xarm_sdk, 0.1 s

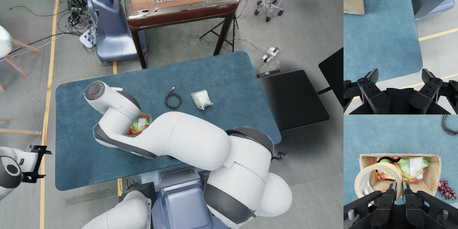R 432 193 245, 2 1 -100, -26 -96 -1, 10. L 279 541 287, -4 1 -100, -97 23 4, 85. Camera 160 0 1022, 30 -6 -95, -20 -98 0
right.set_servo_cartesian([431.7, 192.9, 245.4, -179.3, -0.8, -15.4])
right.set_gripper_position(99)
left.set_servo_cartesian([279.2, 540.8, 287.0, 177.6, -0.1, -103.5])
left.set_gripper_position(847)

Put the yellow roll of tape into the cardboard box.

right.set_servo_cartesian([435.1, 213.5, 237.5, -180.0, 0.0, -13.9])
right.set_gripper_position(1)
left.set_servo_cartesian([279.2, 540.8, 286.7, 177.6, -0.1, -103.6])
left.set_gripper_position(849)
